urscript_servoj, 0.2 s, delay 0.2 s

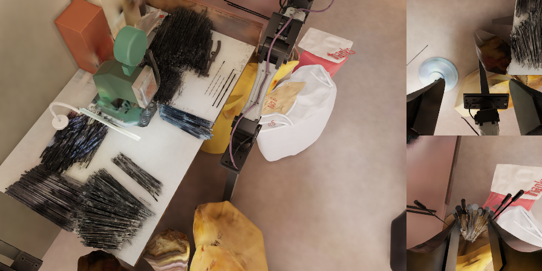R joints -89 125 92 5 -7 -1, 33 -915 118, 15 -87 -47, -99 -14 -6, 38. L joints 12 85 110 -87 6 11, 272 355 321, 47 0 -88, 0 -100 0, 87. Camera -101 194 1121, 19 -39 -90, -89 -45 0
servoj([-1.5529, 2.1830, 1.6033, 0.0827, -0.1284, -0.0098]) # right
rq_move(145) # right
servoj([0.2092, 1.4831, 1.9210, -1.5247, 0.1007, 0.1861]) # left
rq_move(0) # left

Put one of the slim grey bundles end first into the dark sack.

servoj([-1.5473, 2.3696, 1.6457, 0.2919, -0.1000, 0.0550]) # right
rq_move(255) # right
